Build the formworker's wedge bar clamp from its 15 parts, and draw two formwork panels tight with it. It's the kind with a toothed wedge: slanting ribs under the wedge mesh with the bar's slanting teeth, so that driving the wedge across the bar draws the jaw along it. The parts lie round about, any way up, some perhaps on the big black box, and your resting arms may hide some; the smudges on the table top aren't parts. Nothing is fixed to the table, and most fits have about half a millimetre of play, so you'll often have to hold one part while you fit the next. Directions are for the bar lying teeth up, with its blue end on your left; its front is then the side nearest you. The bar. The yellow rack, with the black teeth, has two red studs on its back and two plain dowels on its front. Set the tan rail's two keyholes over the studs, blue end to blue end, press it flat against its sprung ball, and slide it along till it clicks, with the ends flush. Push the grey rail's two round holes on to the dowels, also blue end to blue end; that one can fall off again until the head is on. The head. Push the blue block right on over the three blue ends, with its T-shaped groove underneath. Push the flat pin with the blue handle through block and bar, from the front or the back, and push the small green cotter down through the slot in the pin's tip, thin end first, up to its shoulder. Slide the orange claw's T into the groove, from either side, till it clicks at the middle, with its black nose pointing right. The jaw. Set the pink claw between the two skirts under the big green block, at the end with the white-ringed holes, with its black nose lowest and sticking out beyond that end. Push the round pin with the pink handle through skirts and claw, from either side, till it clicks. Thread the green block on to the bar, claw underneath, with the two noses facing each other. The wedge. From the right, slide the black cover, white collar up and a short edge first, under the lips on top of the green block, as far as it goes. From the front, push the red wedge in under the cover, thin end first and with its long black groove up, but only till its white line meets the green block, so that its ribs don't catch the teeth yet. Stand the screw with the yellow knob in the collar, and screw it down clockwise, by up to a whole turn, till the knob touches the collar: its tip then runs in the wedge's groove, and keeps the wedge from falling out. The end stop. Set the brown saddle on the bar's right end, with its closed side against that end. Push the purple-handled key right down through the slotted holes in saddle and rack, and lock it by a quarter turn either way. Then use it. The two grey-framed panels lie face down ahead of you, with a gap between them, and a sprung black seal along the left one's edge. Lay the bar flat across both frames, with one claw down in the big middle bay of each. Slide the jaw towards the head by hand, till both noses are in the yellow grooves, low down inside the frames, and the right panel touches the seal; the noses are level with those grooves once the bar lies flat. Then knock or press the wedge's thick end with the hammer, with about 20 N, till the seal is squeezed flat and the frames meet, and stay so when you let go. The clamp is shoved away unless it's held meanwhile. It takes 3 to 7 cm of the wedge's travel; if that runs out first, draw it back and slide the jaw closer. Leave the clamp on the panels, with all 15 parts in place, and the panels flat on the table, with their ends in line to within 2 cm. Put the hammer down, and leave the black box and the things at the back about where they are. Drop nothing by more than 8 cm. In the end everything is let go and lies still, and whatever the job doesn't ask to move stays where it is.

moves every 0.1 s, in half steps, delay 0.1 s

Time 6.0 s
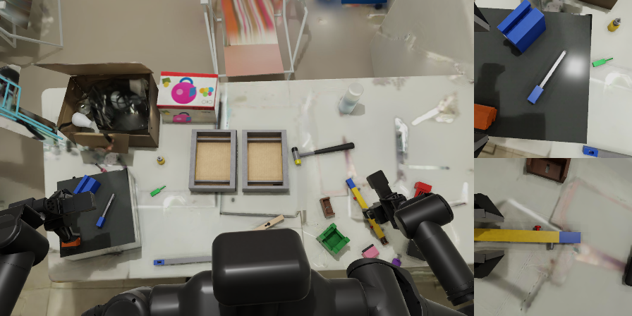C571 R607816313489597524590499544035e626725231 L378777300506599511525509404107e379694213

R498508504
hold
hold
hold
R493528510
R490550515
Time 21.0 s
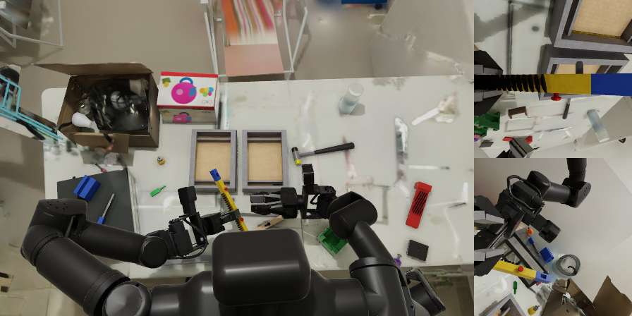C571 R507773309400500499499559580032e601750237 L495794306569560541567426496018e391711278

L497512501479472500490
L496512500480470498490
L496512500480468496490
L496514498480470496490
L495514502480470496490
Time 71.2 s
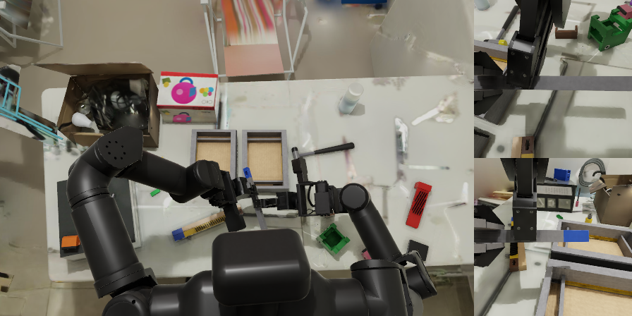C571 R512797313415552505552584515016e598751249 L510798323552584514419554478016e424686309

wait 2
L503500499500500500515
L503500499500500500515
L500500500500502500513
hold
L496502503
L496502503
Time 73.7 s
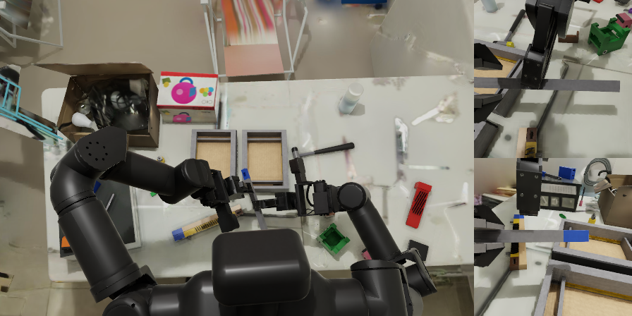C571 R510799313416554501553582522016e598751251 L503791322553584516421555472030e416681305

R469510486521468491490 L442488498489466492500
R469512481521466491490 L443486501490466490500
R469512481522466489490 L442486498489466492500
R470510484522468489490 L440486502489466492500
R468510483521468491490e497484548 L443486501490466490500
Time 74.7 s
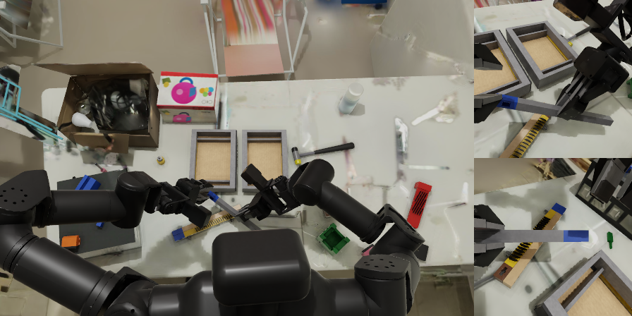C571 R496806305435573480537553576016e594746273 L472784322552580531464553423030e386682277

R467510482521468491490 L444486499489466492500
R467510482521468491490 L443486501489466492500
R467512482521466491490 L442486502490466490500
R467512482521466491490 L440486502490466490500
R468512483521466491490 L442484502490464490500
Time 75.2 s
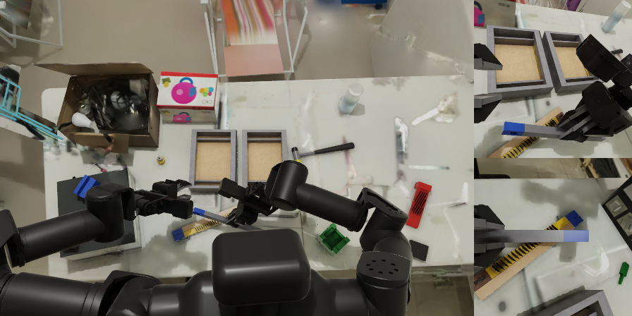C571 R489810301448583478516535592016e586743283 L457781321548579538494546411030e377688256

R468512483521466491490 L468488505497478494500
R468512483521468491490 L493494505501494498500
R468512483519468490490
R470514484520466488490
R474512486519468490490
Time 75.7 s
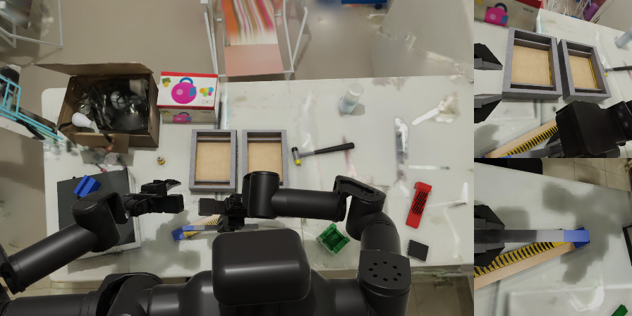C571 R481814297462591481490517598016e576739292 L452779322545579541506543410030e375695243

R478510486515474492490
R482510490513480493490
R489504494508488498490
R491502495506490497490
R489504494506490497490
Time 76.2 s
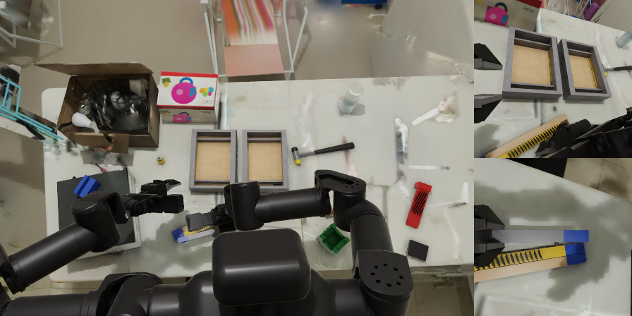C571 R477816295471594485473506596016e566736297 L451779321545579541506543410030e375695243

R486504492508488498490
R488506493509488496490
R488504493509488496490
R489502494505490498490
R496502498
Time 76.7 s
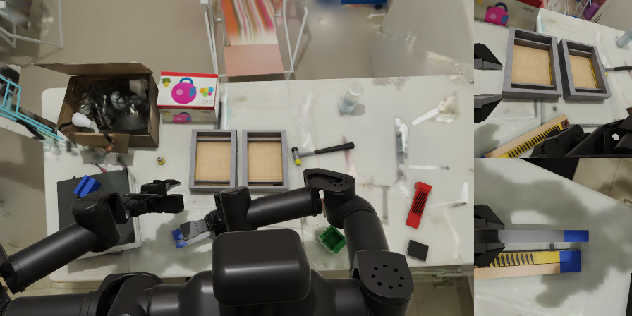C571 R475817294475596489464501593016e561734299 L451779321545579541506543410030e375695243

hold
hold
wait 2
R498512499
R498522499
R502524496
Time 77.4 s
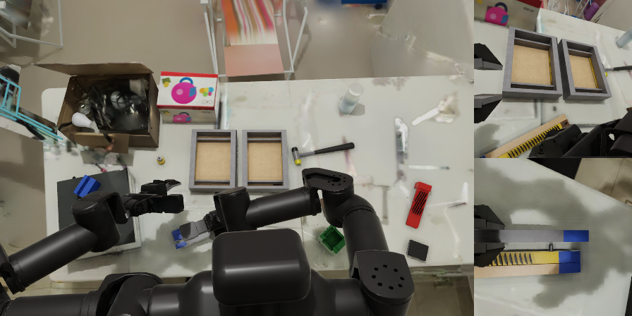C571 R474818294475596490463500593016e561734299 L451779321545579541506543410030e375695243

R500520496
R499516497
R499514497
R500512496
R500512496
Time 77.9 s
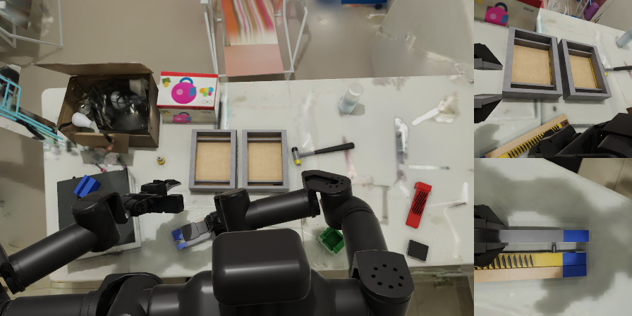C571 R474823294475596490463500593016e560735298 L451779321545579541506543410030e375695243

R499514497
R499508497501500498514e498514487
R500504496501500498507e500512488
R496500491497500501505
R498500495
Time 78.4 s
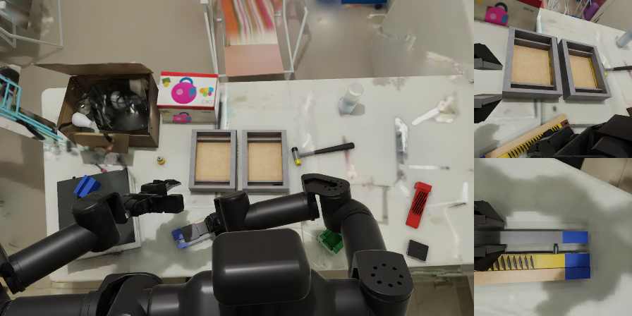C571 R475825294476597491463500593024e560737297 L451779321545579541506543410030e375695243

hold
hold
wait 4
R505468503499500502500
R511436508498500504500
R494454519497500514500
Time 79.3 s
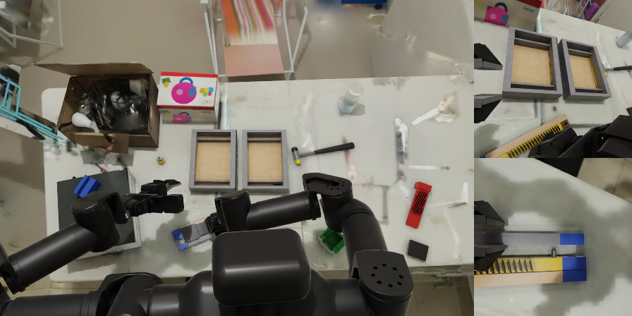C571 R475823293476596489462501593023e561736297 L451779321545579541506543410030e375695243

R480488521494500519500
R485508515493502517500
R494506511495502509500
R496506507496500507540
R489504508497500510540
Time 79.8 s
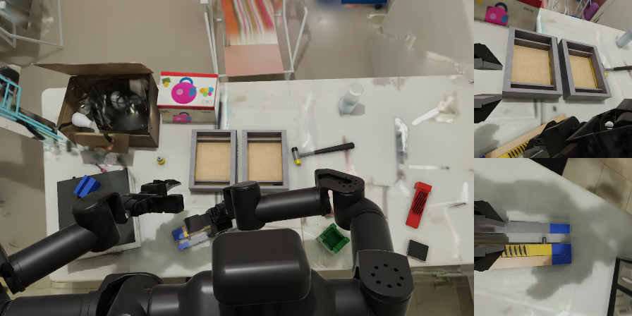C571 R472817296464592484462501593023e567735298 L451779321545579541506543410030e375695243

R493508508496502507540
R493506508496502507528
R492506507497500510516e509514487
R493506508497500510507e510514485
R496506503495502504500
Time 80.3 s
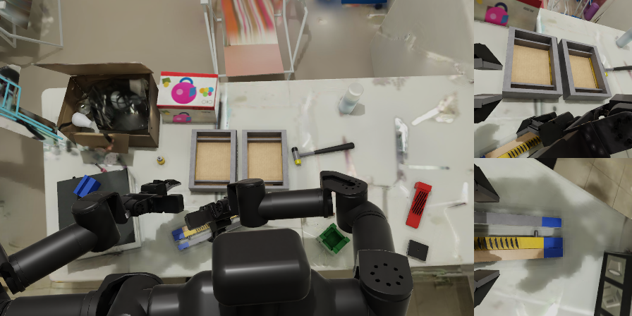C571 R468818298455587481462500592081e569737296 L451779321545579541506543410030e375695243

R501504503
hold
hold
hold
R505500491500500500460
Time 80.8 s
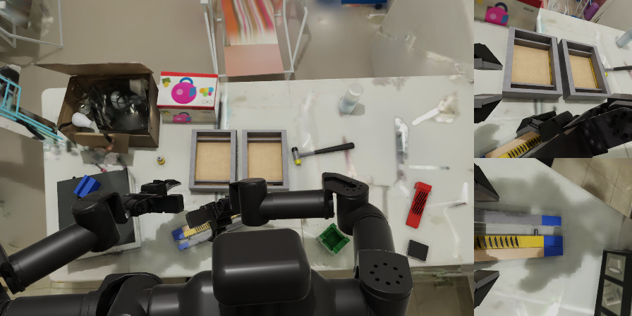C571 R468819298454586481463501593081e570738295 L451779321545579541506543410030e375695243

R509498484500500500460
R514500483500500500460
R515502481500500500472
R516502479501500498484
R515502481501500498493
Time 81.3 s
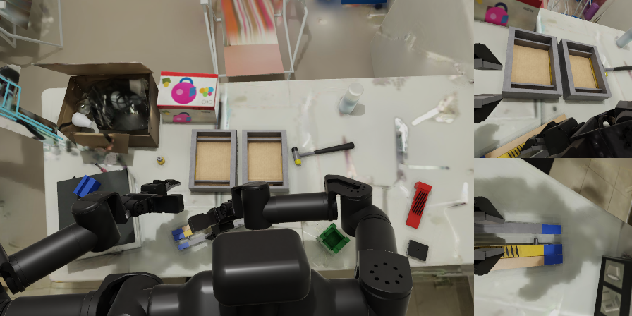C571 R470818295453586481463500593030e572738294 L451779321545579541506543410030e375695243

R508512489
R506520497
R503518499
R501514498
R500514500
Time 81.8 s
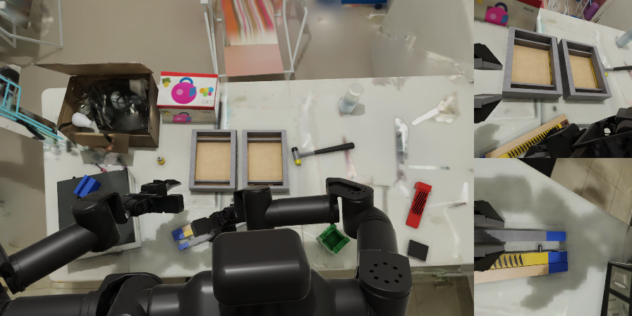C571 R472821293454587481463501593024e573739293 L451779321545579541506543410030e375695243

R500516500
R500516500
R501510498e501510489
R501504498500500500476e503508490
R501500498500502500476
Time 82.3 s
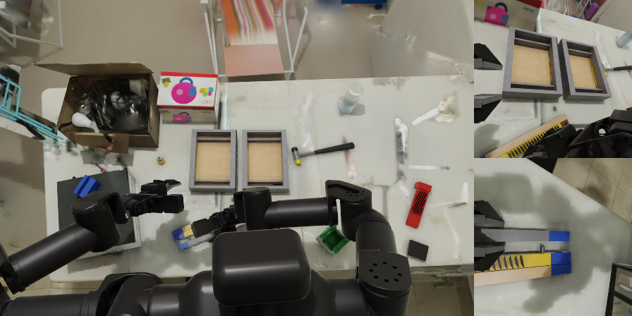C571 R472824292454587481462500593020e573741292 L451779321545579541506543410030e375695243

R502500501500502500485
R502500501500500500485
R501502503500500500485
R499502502
R497500501
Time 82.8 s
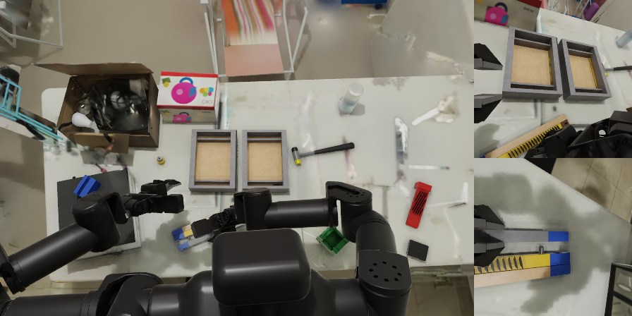C571 R471824292453586481463501593016e573741291 L451779321545579541506543410030e375695243

hold
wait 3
R498500499
R496500498
hold
hold
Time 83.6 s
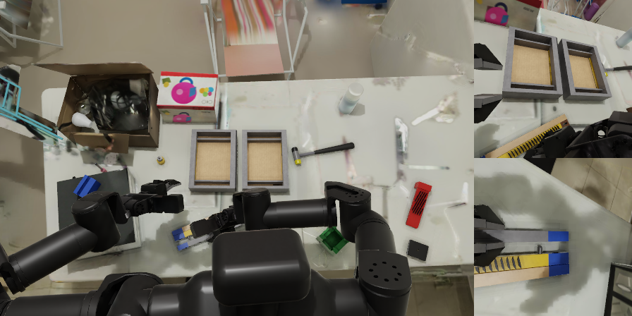C571 R471824292454586481463501593016e572741291 L451779321545579541506543410030e375695243

hold
hold
R500500500500498500514
R500500500500498500508
R500500500500500500506
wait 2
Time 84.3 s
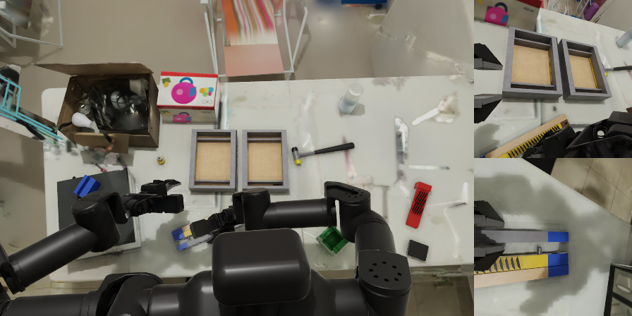C571 R471824292454586481463501593024e572741291 L451779321545579541506543410030e375695243

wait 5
R490480527500500500540
R479460550500500500540
R482468545502500501540
R494488519502500501528
R502502501500500500517
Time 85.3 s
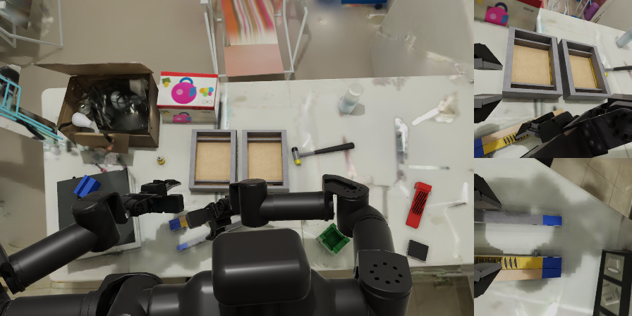C571 R468818298453586481463501593071e570739294 L451779321545579541506543410030e375695243

R501500498500500500507
hold
hold
hold
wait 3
R507500492501500498460
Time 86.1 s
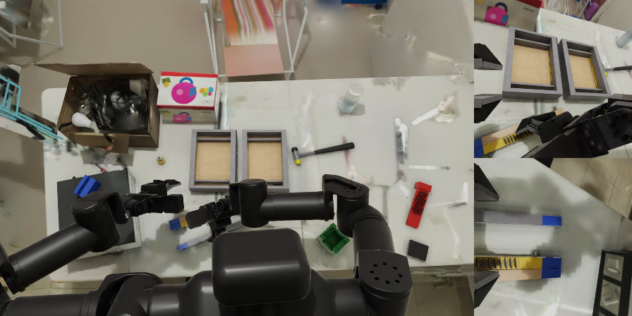C571 R468818298453586481463500593082e570739294 L451779321545579541506543410030e375695243

R510500485501500498460
R510498478500500500460
R510498478498500499476
R510498478497498501488
R509498480
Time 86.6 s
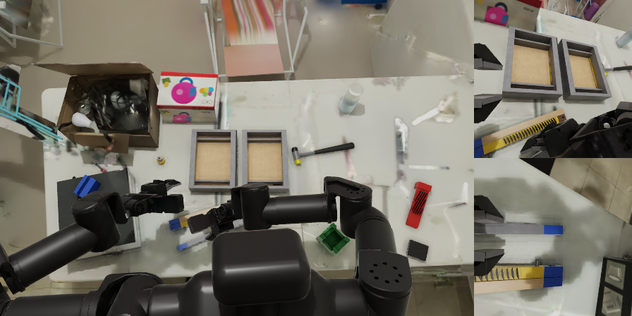C571 R470818295454587481463501593033e572739293 L451779321545579541506543410030e375695243

R507512488
R501524494
R501530498
R499528497
R498518499500500500471
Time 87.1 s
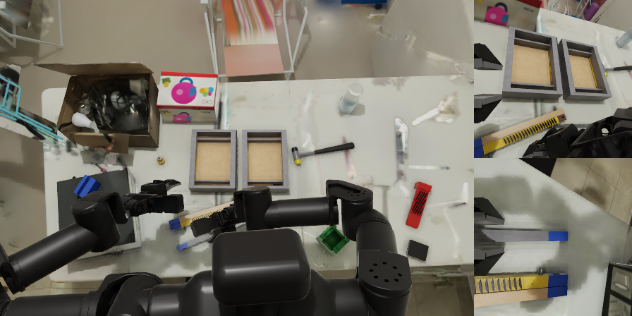C571 R472822292454586480462501593029e573740292 L451779321545579541506543410030e375695243

R498506499500500500471
R496500498502500501483
R496498498502500501485
R497498496500500500485
R498500499500500500485
